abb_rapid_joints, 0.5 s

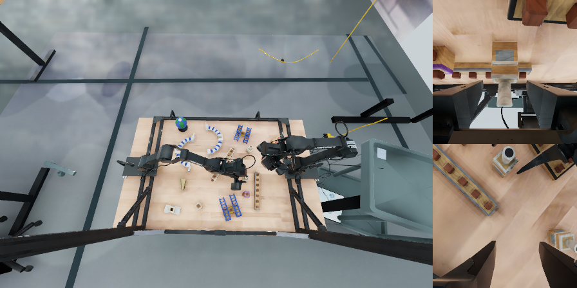R joints 1 64 57 -69 1 -39, 3 -245 171, 0 24 -97, 77 61 16, 37. L joints -4 133 91 1 1 0, -59 -145 57, -9 -76 -65, 99 -11 -1, 54. Camera -290 22 1046, 41 1 -91, 2 -100 0
T_ROB_R: MoveAbsJ [0.6,64.2,56.8,-68.6,0.8,-39.2], vmax, fine, tool0;
T_ROB_R: g_MoveTo 36.7;
T_ROB_L: MoveAbsJ [-4.1,132.7,91.5,1.1,1.1,0.2], vmax, fine, tool0;
T_ROB_L: g_MoveTo 53.9;

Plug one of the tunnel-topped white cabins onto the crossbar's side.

T_ROB_R: g_MoveTo 37.1;
T_ROB_L: MoveAbsJ [-4.2,135.0,92.7,2.2,0.8,0.1], vmax, fine, tool0;
T_ROB_L: g_MoveTo 53.0;
